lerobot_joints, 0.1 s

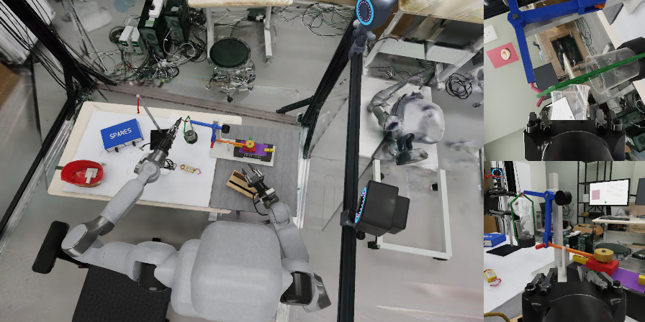R joints -74 66 12 115 14 -15 -13, 477 -20 148, 77 60 -21, 61 -79 0, 34. L joints 48 -25 2 -100 46 9 -3, 637 321 247, 96 -25 -12, -2 37 -93, 60. Camera 62 -32 1294, 36 2 -93, 10 -99 1
{"right_j1.pos": -74.0, "right_j2.pos": 66.1, "right_j3.pos": 12.1, "right_j4.pos": 114.8, "right_j5.pos": 14.4, "right_j6.pos": -15.2, "right_j7.pos": -12.7, "right_grip.pos": 38, "left_j1.pos": 48.1, "left_j2.pos": -24.5, "left_j3.pos": 1.5, "left_j4.pos": -100.4, "left_j5.pos": 45.7, "left_j6.pos": 9.1, "left_j7.pos": -3.0, "left_grip.pos": 69}

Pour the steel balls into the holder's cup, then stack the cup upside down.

{"right_j1.pos": -74.0, "right_j2.pos": 66.1, "right_j3.pos": 12.1, "right_j4.pos": 114.8, "right_j5.pos": 14.4, "right_j6.pos": -15.2, "right_j7.pos": -12.7, "right_grip.pos": 38, "left_j1.pos": 47.8, "left_j2.pos": -24.5, "left_j3.pos": 1.6, "left_j4.pos": -99.8, "left_j5.pos": 45.4, "left_j6.pos": 8.5, "left_j7.pos": -2.9, "left_grip.pos": 22}
